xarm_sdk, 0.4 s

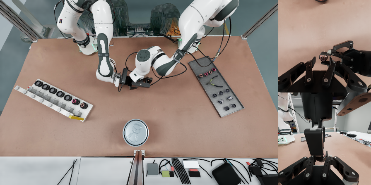R 459 31 139, 15 96 -23, 99 -15 0, 36. L 455 39 146, -1 -1 -100, -16 -99 1, 58. Camera 818 25 943, -33 -2 -94, 0 100 -2
right.set_servo_cartesian([458.6, 31.0, 138.8, -179.2, -76.7, 80.5])
right.set_gripper_position(344)
left.set_servo_cartesian([455.3, 38.8, 146.1, 179.6, 0.6, -9.4])
left.set_gripper_position(551)

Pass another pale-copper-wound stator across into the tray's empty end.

right.set_servo_cartesian([458.9, 30.8, 139.0, -178.9, -76.7, 80.2])
right.set_gripper_position(3)
left.set_servo_cartesian([459.8, 33.9, 137.6, 179.7, 0.2, -9.0])
left.set_gripper_position(555)
